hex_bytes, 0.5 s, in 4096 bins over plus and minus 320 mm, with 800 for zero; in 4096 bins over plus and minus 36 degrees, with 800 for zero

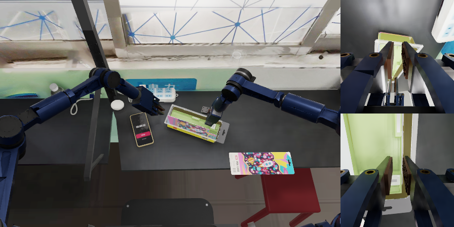R 191 1119 539, -9 98 16, 35 -12 93, 14. L -22 1090 570, 51 86 7, 9 -13 99, 11. Camera 1183, 2 89 46, 100 -2 0

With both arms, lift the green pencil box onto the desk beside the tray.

7FF8248337FC7F97FCD29800800800800800800D7F
